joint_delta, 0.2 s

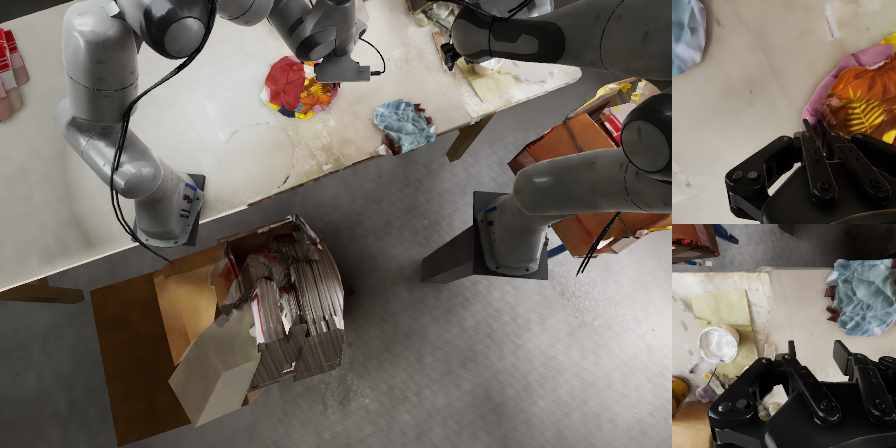R joints 16 -17 13 -151 4 134 -1, 353 -275 193, -1 0 -100, -44 90 0, 46. L joints -40 30 -8 -120 4 150 -59, 374 38 21, -3 -1 -100, -12 99 0, 9. Camera -304 -10 1147, 22 1 -98, 8 -100 0

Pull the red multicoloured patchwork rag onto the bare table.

R500500500500500500500499 L452552515612524449456491
